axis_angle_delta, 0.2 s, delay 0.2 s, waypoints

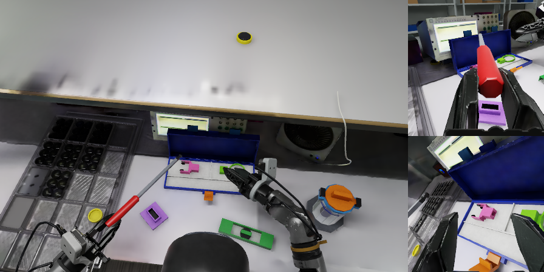R 362 -37 120, 66 71 -25, 43 -62 -66, 49. L 181 237 152, 84 -54 7, -54 -84 -3, 18. Camera -23 10 820, 57 5 -82, 10 -99 1

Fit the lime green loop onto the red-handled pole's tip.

right position: 2.1 0.7 -2.3; rotation: -0.82 -0.19 0.53 28.0; gripper: 5.0
left position: -0.1 -0.1 0.0; rotation: -0.52 0.52 0.68 0.1; gripper: 0.0
